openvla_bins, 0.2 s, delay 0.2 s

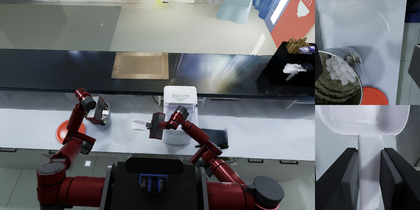R -48 138 1144, -45 14 88, 16 -96 23, 16. L -342 82 1151, 18 51 84, -6 86 -51, 77. Camera 1285, -1 -55 -84

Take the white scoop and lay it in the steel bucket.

128 128 128 128 128 128 0 164 128 112 124 136 121 254
